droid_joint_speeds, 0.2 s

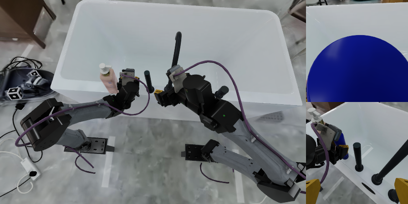R joints 48 60 63 -36 6 5, 234 -77 293, 64 55 -54, 64 -76 -1, 93. L joints -48 90 38 19 -43 -22, 341 104 126, 92 1 -39, 0 -100 -2, 42. Camera -33 -27 837, 33 1 -94, 7 -100 1

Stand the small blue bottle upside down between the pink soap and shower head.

[0.00, 0.00, 0.00, 0.00, 0.00, 0.00, 0.00, 0.00, 0.06, -0.06, 0.11, -0.01, 0.01, 0.66]
